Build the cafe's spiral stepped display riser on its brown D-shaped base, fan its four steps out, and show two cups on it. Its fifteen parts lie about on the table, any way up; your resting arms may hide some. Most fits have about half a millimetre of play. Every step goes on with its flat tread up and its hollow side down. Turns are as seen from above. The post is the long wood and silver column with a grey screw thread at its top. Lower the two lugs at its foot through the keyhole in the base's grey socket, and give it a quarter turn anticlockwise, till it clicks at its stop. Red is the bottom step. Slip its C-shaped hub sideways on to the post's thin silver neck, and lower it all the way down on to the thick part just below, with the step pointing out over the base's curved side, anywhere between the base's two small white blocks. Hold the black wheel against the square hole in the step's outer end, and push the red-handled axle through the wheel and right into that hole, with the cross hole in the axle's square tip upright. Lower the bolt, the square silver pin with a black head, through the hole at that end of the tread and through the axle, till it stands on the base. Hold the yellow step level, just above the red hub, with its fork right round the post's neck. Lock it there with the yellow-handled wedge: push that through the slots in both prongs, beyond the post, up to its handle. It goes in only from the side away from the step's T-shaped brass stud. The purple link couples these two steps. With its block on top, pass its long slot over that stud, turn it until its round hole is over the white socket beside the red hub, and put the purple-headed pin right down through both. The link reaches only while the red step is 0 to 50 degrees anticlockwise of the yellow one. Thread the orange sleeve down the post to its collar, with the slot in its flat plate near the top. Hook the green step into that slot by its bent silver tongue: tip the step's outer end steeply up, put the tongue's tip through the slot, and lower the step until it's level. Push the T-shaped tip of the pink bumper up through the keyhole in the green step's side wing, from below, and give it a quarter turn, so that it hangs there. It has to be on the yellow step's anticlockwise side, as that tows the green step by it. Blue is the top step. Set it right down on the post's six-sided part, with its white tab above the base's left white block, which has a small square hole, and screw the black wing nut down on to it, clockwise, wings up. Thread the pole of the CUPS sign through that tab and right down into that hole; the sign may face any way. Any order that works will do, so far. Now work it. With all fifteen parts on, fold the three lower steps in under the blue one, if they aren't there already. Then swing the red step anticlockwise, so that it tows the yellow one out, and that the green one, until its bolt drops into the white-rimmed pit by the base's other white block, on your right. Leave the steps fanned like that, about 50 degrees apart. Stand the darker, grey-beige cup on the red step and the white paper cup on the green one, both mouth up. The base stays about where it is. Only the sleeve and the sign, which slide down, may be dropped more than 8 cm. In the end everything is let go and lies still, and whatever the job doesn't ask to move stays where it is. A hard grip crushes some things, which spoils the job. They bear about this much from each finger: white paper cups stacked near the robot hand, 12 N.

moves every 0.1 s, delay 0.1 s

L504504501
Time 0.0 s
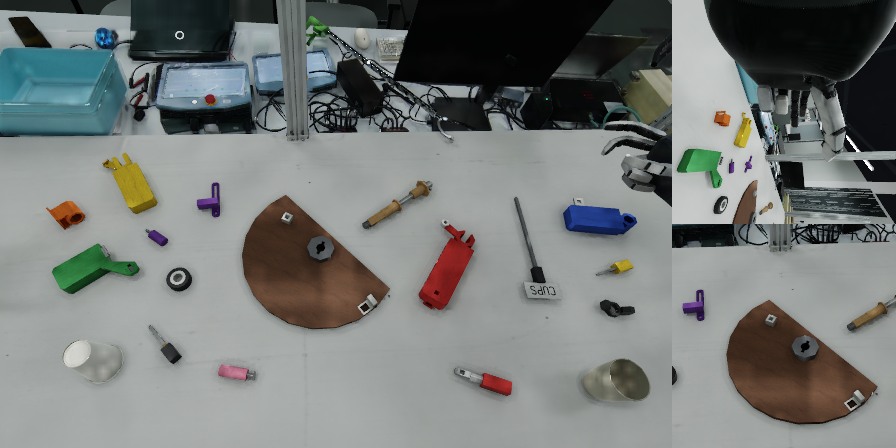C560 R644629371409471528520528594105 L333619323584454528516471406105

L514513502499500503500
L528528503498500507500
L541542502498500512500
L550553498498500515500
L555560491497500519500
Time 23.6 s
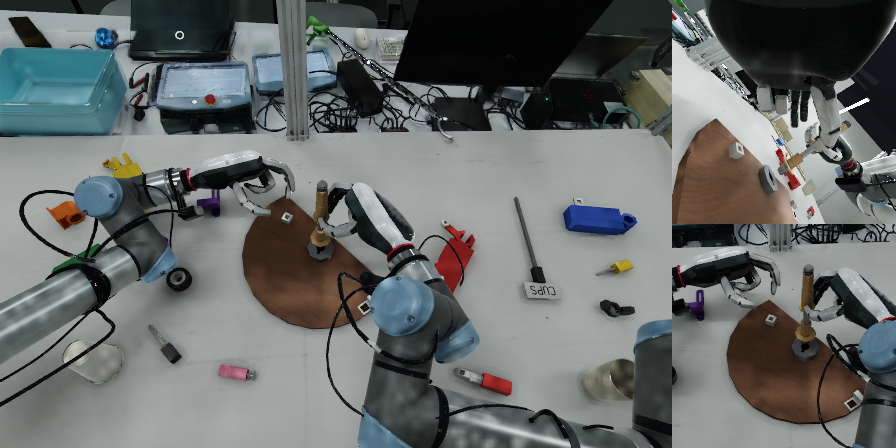C560 R504667353405527515515500599024 L477673365569476432433515427062

R500503500
R500503500
R500502500
R500501500
R500502500
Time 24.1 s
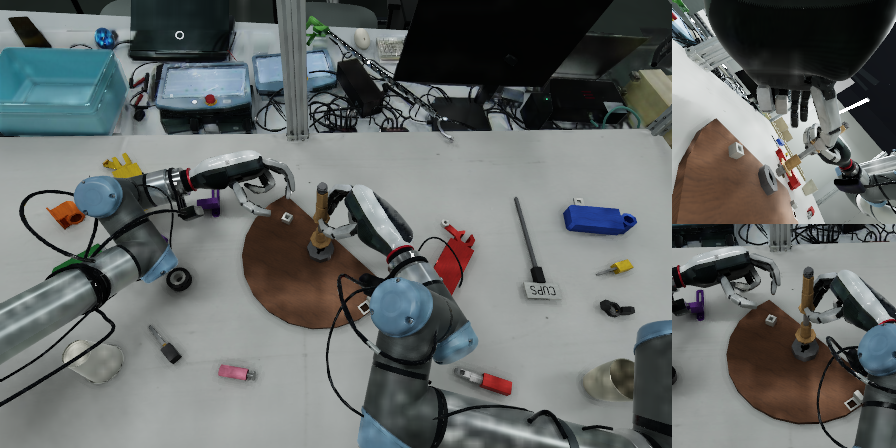C560 R504668353405527515516500599024 L477673365569476432433515427062

R500503501
R500503500
R500502500500501501490
R500502500
R500502501
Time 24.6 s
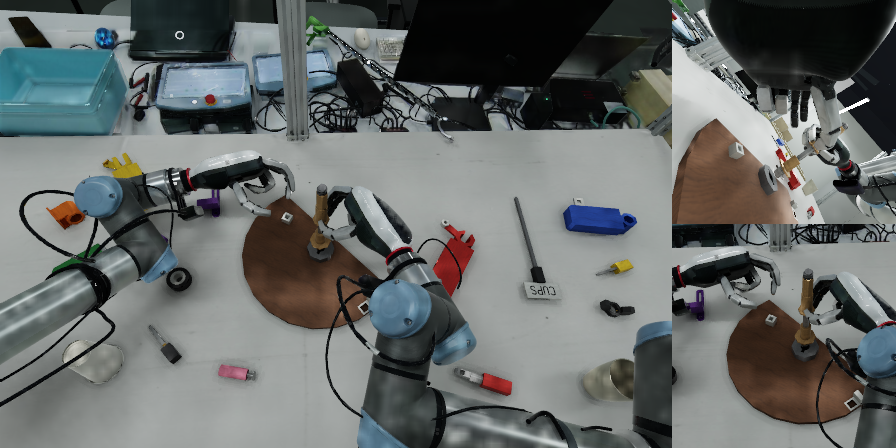C560 R504670353405526515516500599024 L477673365569476432433515427062

hold
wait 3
R500500500
R500501499
R500502499
R501503499501500499490
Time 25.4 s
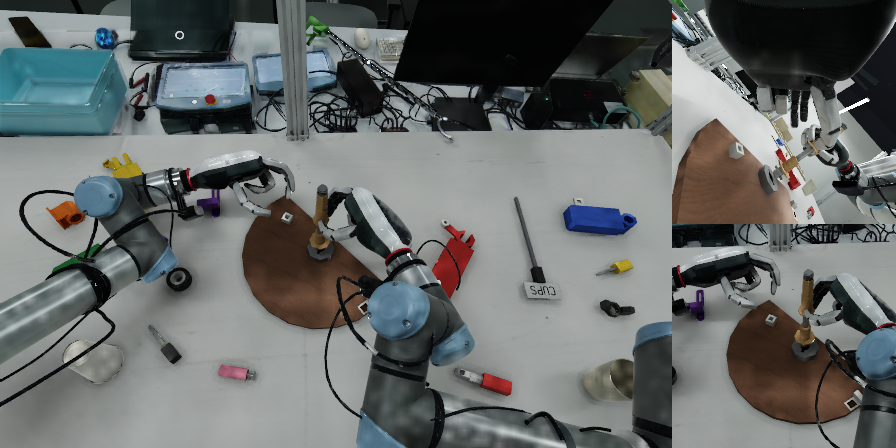C560 R504670353405526516516500599024 L477673365569476432433515427062

R502504499
R502504499
R502504499501500500490
R502504500
R502504499
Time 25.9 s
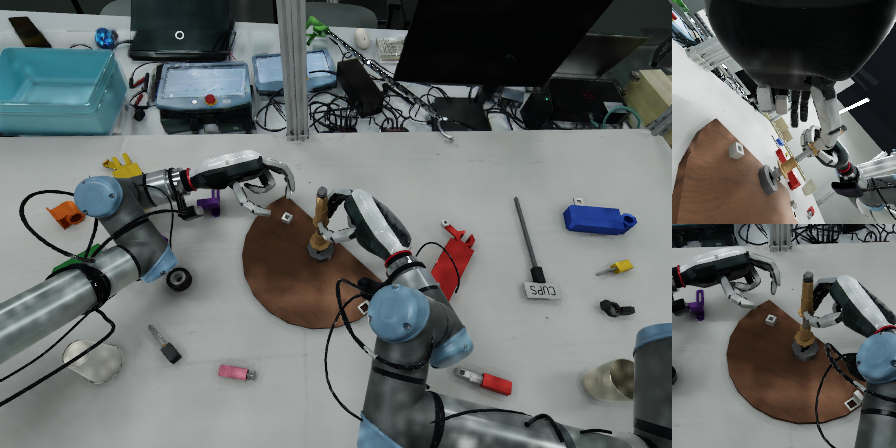C560 R504671352405526516516498599024 L477673365569476432433515427062

R502504500
R501504500
R501504500
R501503500
R501503500
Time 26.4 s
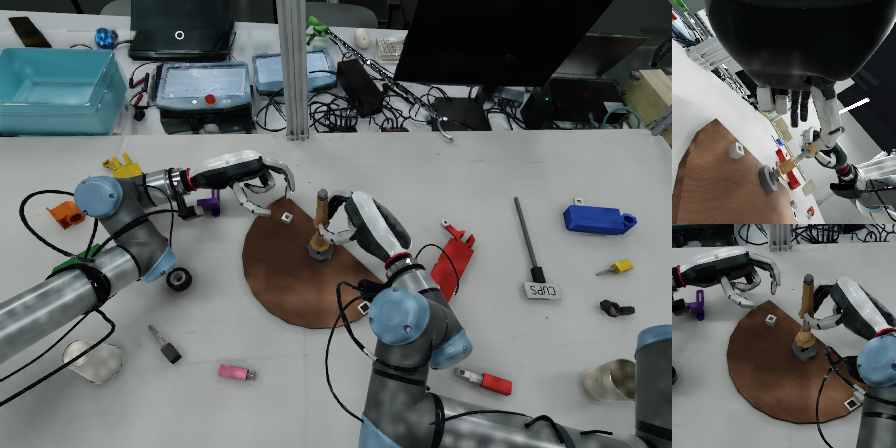C560 R504673352405526516516498599024 L477673365569476432433515427062

R501503500
R501504500
R501504500
R501505500
R501504500
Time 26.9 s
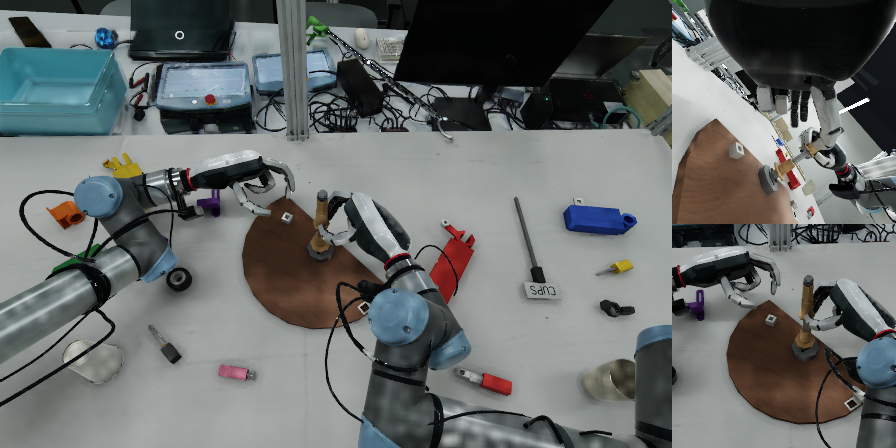C560 R504674352405526516516498599024 L477673365569476432433515427062

R501504499
R501504499
R501504499
R501504500
R501504500
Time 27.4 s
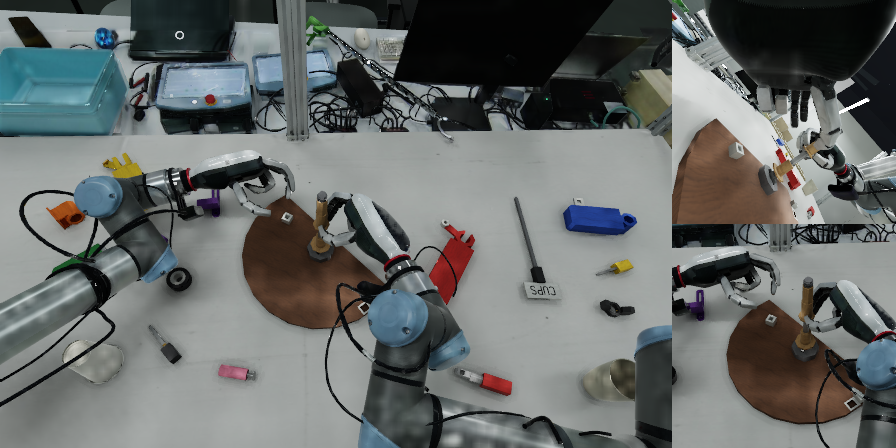C560 R504675352405526516516498599024 L477673365569476432433515427062

R501505500
R501504499
R501504499
R501504499
R501505500
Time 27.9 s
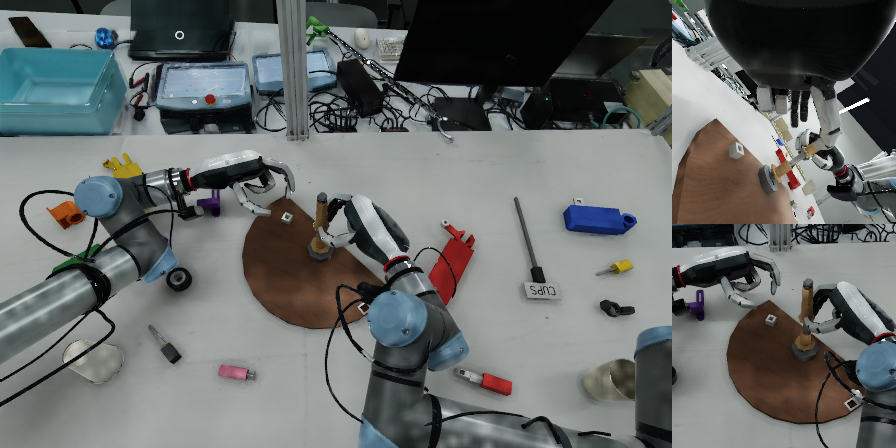C560 R504676352405526516516498599024 L477673365569476432433515427062

R501505500
R501504499
R501504499
R501504499
R501505500
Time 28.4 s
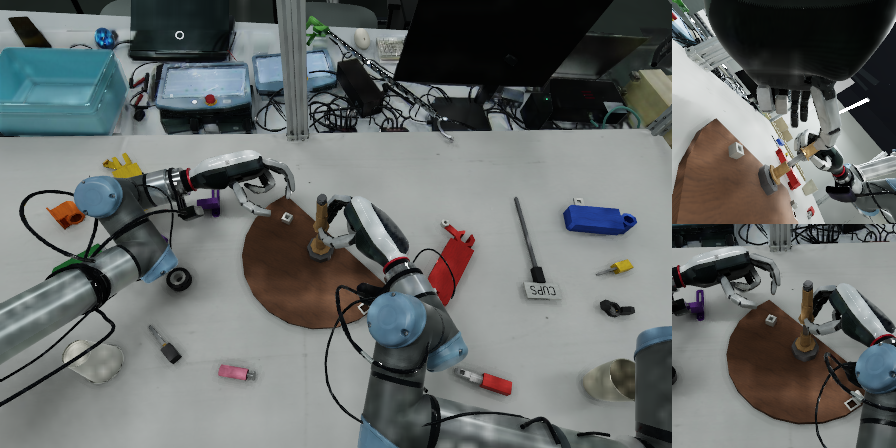C560 R504677352405526516516498599024 L477673365569476432433515427062

R501504500
R501504499
R501504499
R501505499
R501505500
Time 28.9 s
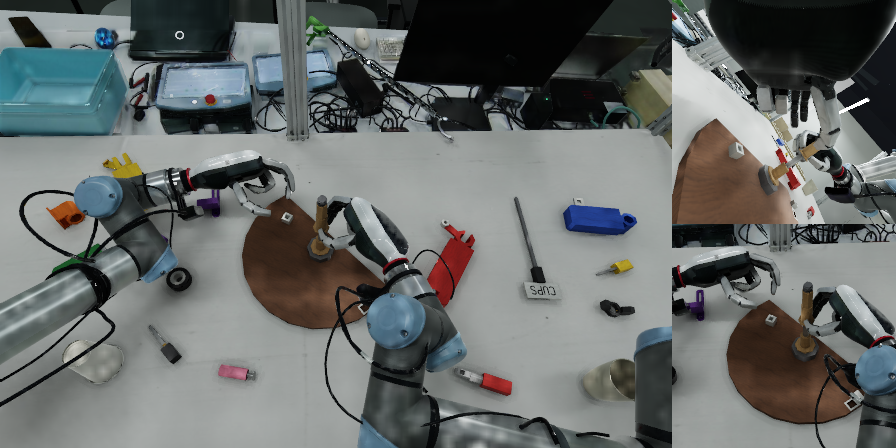C560 R504678352405526516516498599024 L477673365569476432433515427062

R501503499
R501502499
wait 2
R501501500500500499514
R500501500500500499510
R500501500500500500509
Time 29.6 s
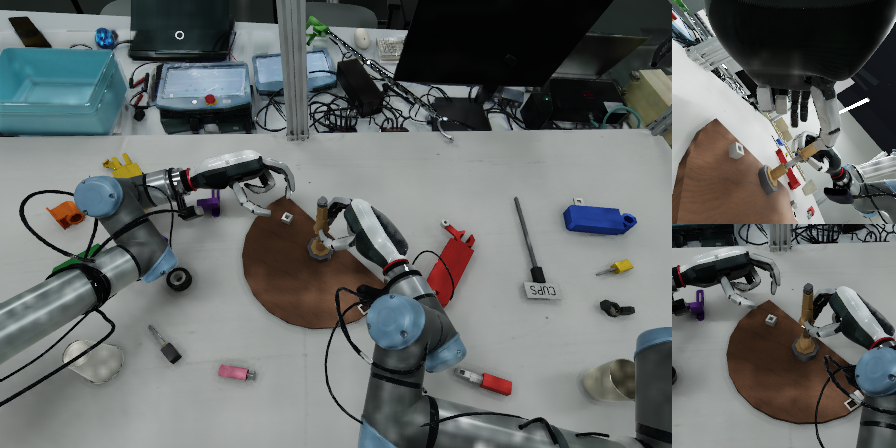C560 R504679352405526516516498599025 L477673365569476432433515427062

hold
hold
hold
R503500499500500500516
R504500499500500500516
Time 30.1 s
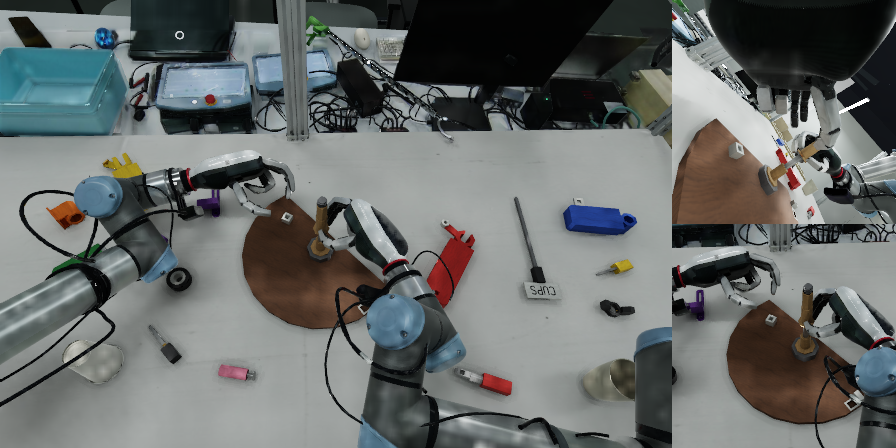C560 R504679352405526516516498599027 L477673365569476432433515427062

R508498499500500500511
R509496499500500500505
R511495498
R510495499
R509496500
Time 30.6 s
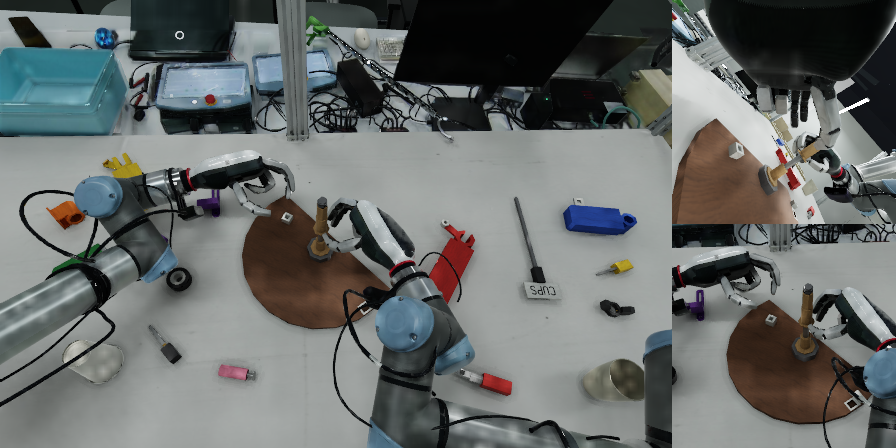C560 R508679351405526516516498599035 L477673365569476432433515427062

R508496501
R507496501
R507496501
R506497501
R506497501
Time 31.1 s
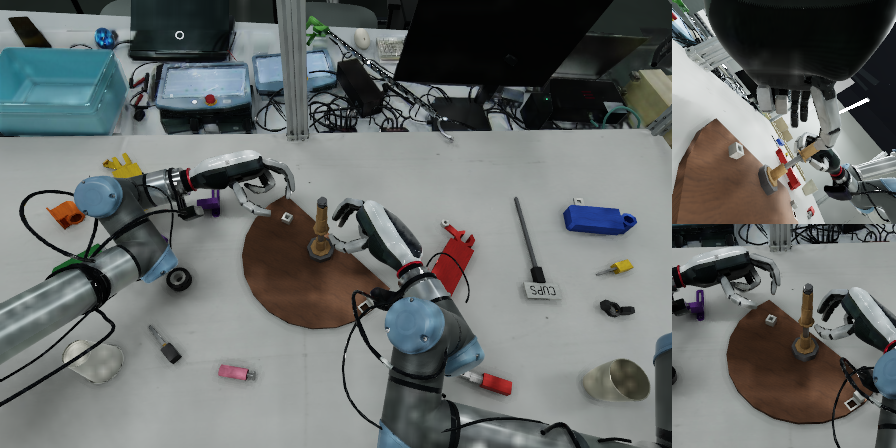C560 R511678351405526516516498599035 L477673365569476432433515427062

R505497501
R505496501
R504496501
R504496501
R504497501
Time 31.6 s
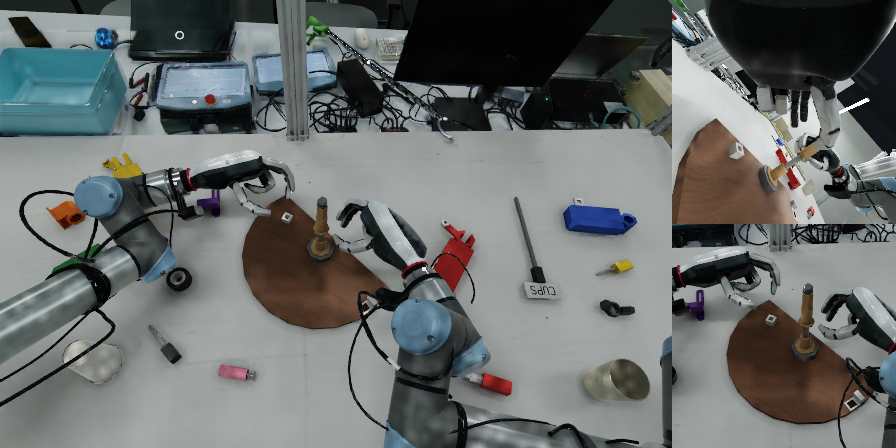C560 R513678350405526516516498599035 L477673365569476432433515427062

R504497501
R503497502
R503497502
R503497502
R503497501
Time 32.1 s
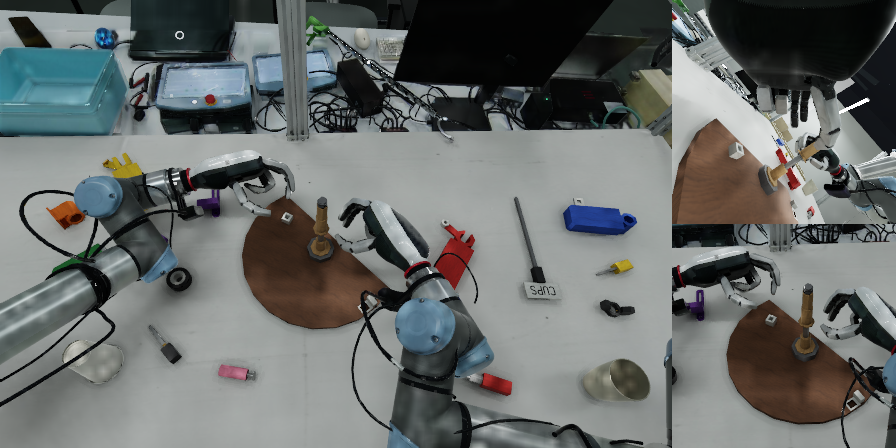C560 R514677350405527516516498599036 L477673365569476432433515427062

R503497501
R504497501
R504497501
R503497501
R502497501
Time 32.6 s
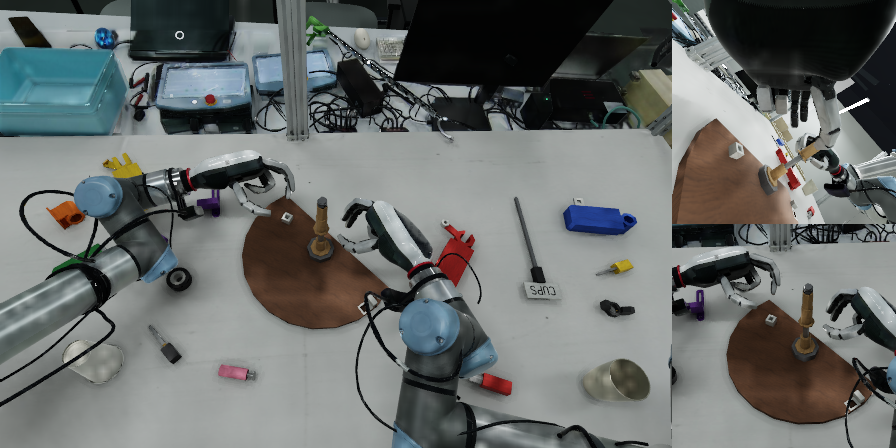C560 R515677350405527516516498599036 L477673365569476432433515427062

R502497502
R501497502
R501498502
R500498501
R500498501
R500498501
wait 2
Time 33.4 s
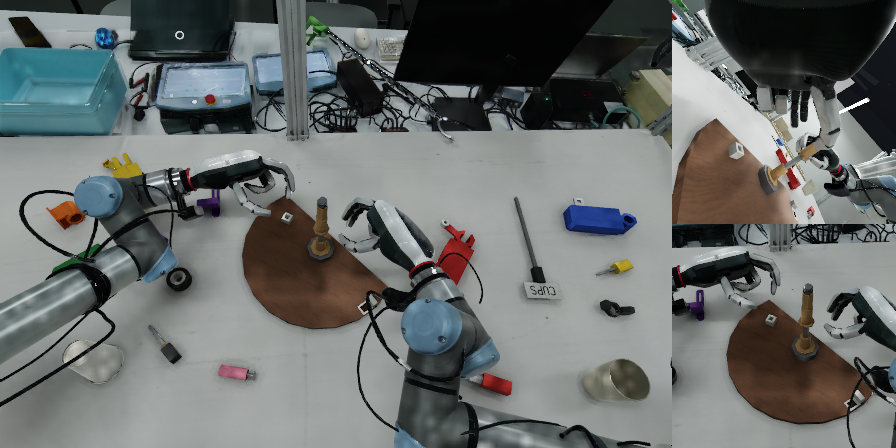C560 R516676350405526516516498599036 L477673365569476432433515427062

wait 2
R497494501498502493500
R494488501496504485500
R491482501494505480500
R490482501494504480500
R491483501494504480500
R490483501494504479500
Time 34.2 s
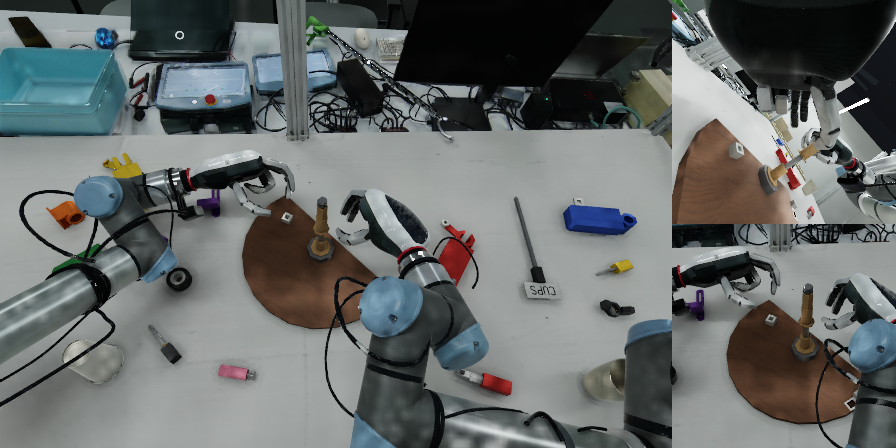C560 R514671351415549519522500598036 L477673365569476432433515427062

R490482501493504480505
R490482502493504480505
R491483501493504480500
R491483501494504479500
R491482501494505480500
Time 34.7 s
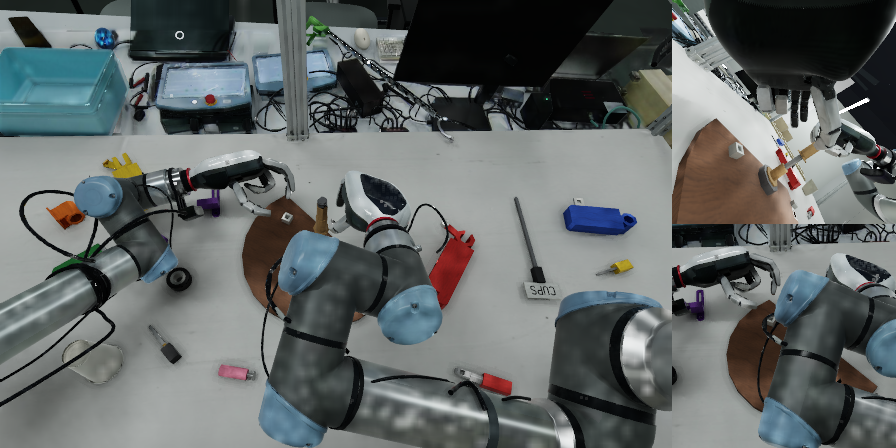C560 R510663351436575518529502596036 L477673365569476432433515427062

R490482501494505480500
R490482501493505480500
R490482501493504480500
R491489501494503483500
R492497501496502487500
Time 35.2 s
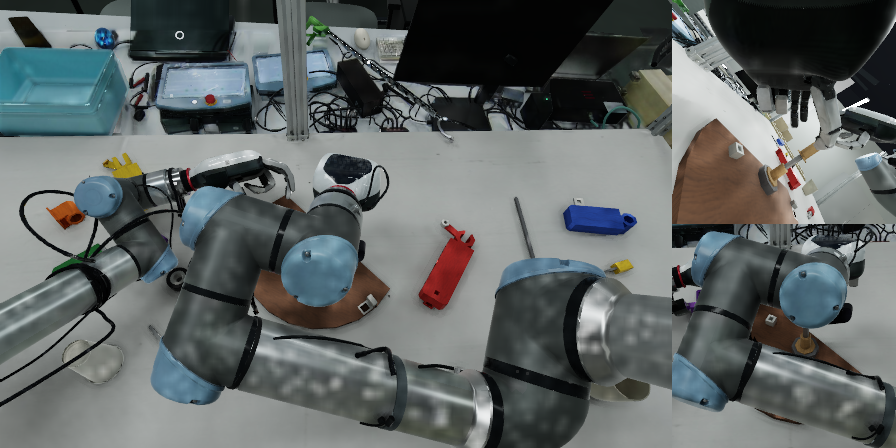C560 R507656352464592513536501593036 L477673365569476432433515427062

R493502501497502490500
R494501500498502493500
R495501500499501496500
R497503499
R497505499
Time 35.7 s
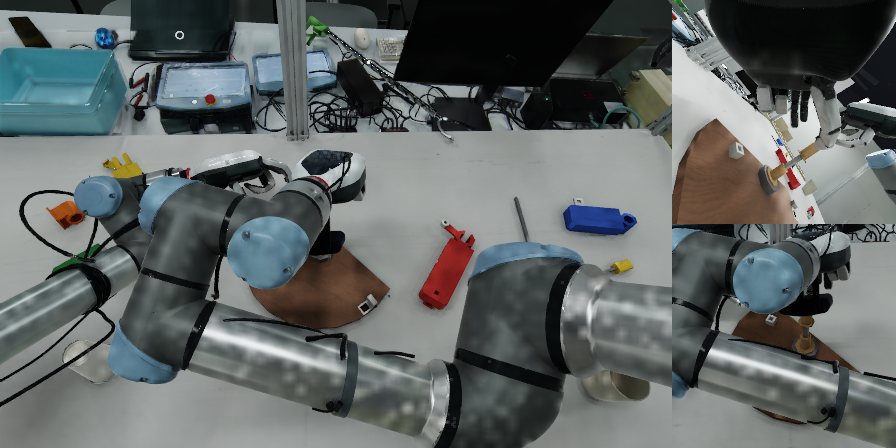C560 R505656353476597510539500592036 L477673365569476432433515427062

R497505498
R497505499
R496504499
R497504499
R496503498
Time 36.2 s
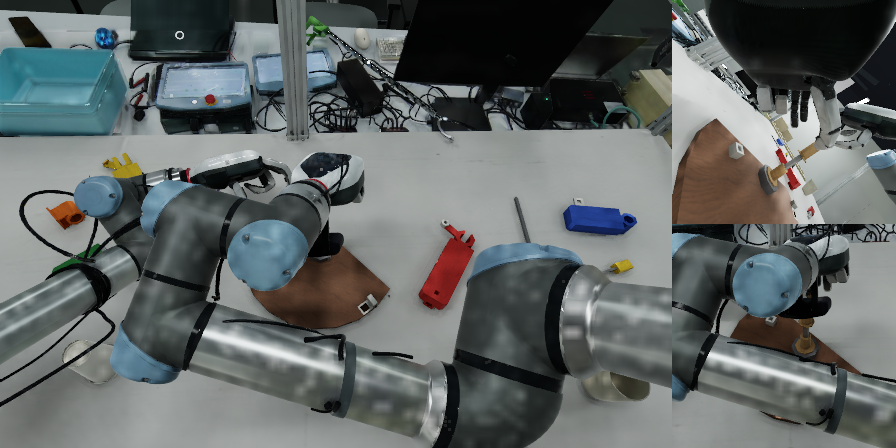C560 R504658353477597510539500592036 L477673365569476432433515427062

R497503498
R497503498
R497503499
R497503498
R497503498
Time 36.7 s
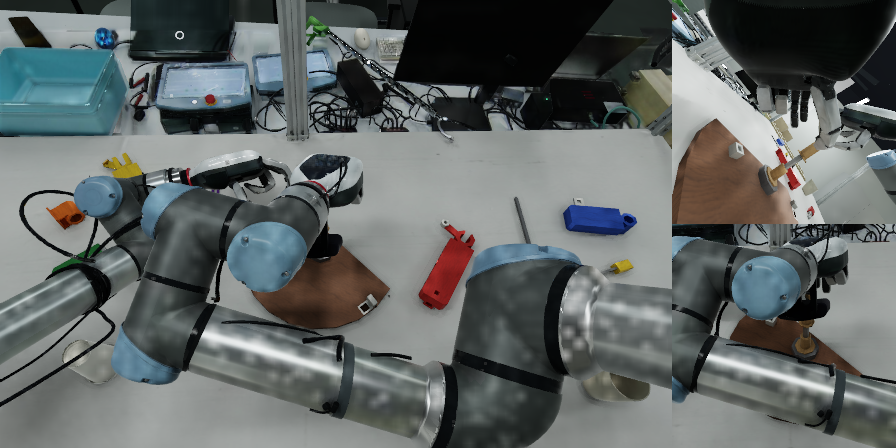C560 R504659353477597510539500592036 L477673365569476432433515427062

R497503498
R497503499
R497503499
R496502498
R497502498
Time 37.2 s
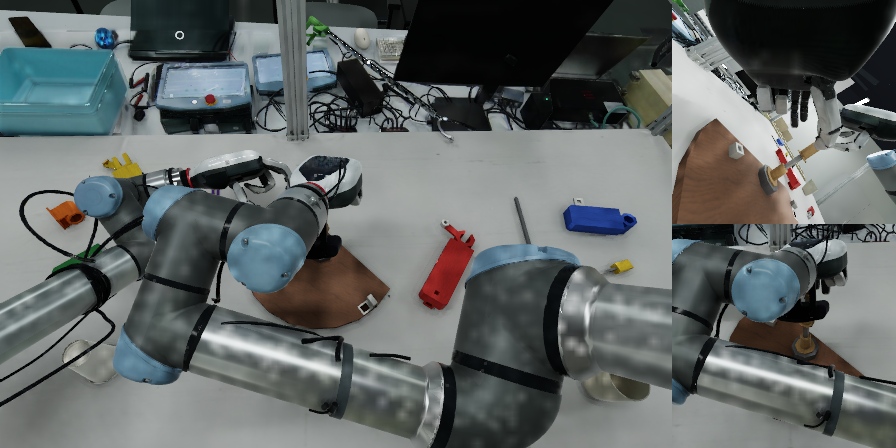C560 R504660354477597510539500592036 L477673365569476432433515427062

R497501498
R498500499
R498500498
R498500498
R498500498
hold
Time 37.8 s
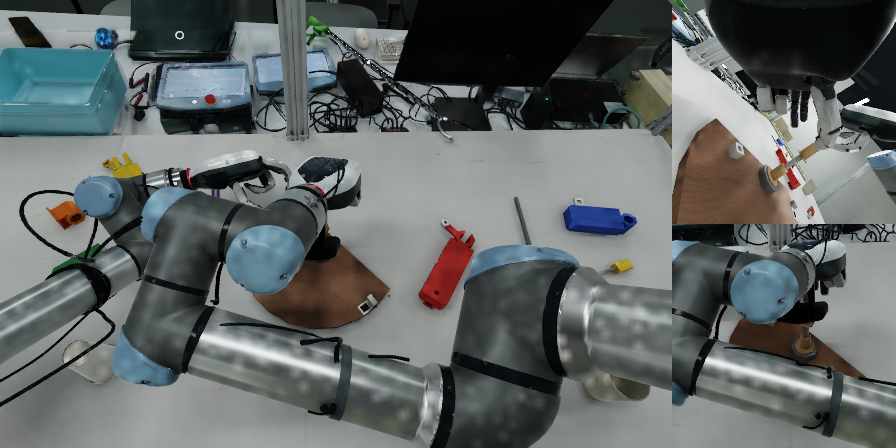C560 R503661353476597510539500592036 L477673365569476432433515427062

hold
hold
R500500500500500500460
R500500500500500500460
R500500500500500500485
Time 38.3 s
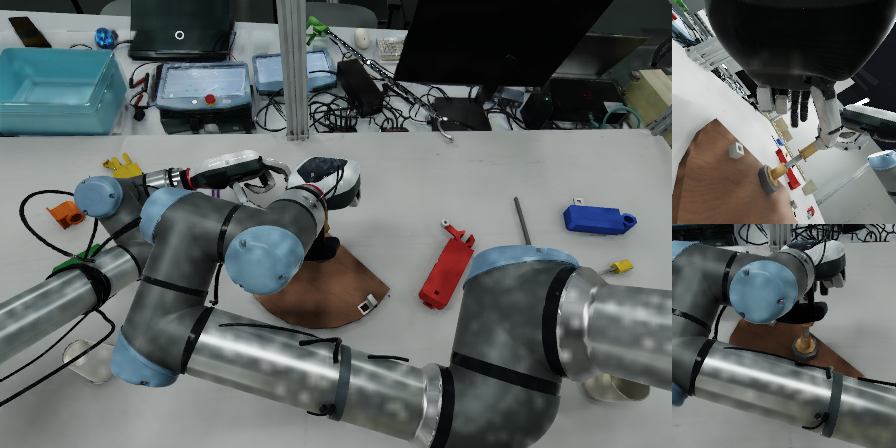C560 R503661353477597510539500592020 L477673365569476432433515427062

R500501500500500500485
R500501500500500500485
hold
hold
hold
hold
hold
hold
R500502500
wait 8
R500500499499496500490
R500499499499492500490
R501499499500489500490
R503499502500489500490
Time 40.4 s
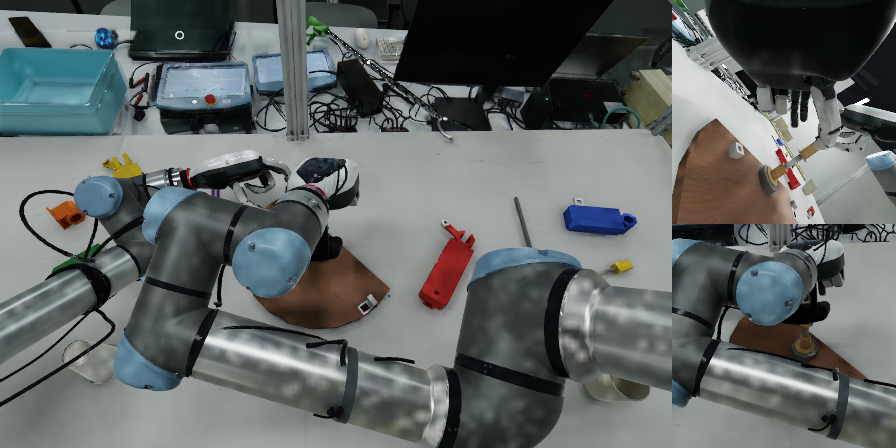C560 R502661353476597508533500595021 L477673365569476432433515427062

R503499502500489500490
R503499502500489500490
R503499502501493500490
R503499502
R502499503
